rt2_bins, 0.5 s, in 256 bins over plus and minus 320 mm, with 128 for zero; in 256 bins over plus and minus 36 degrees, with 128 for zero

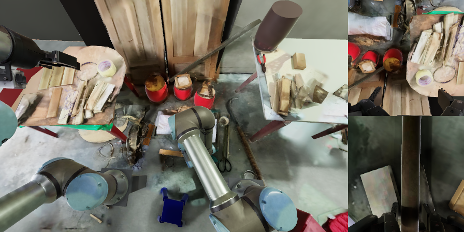R 296 -79 23, 9 -20 -98, -42 88 -22, 40. L 375 387 953, 47 3 -88, -2 100 2, 88. Camera 79 0 1292, 38 6 -92, 7 -100 -4

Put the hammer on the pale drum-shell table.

0 128 128 129 127 128 128 255 128 128 128 128 128 128 0
